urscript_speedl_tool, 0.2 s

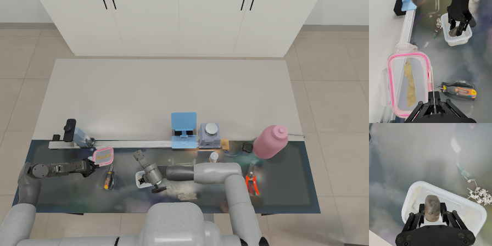R -198 1223 237, -28 95 11, 81 18 57, 29. L -423 1120 276, 70 66 25, 16 20 -97, 2. Camera 1262, 1 91 42, 100 -1 0

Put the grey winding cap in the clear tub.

speedl(in_tool([-0.006, 0.006, 0.024, 0.00, 0.00, 0.00]), a=5) # right
rq_move(254) # right
speedl(in_tool([0.000, 0.000, 0.000, 0.00, 0.00, 0.00]), a=5) # left
rq_move(255) # left
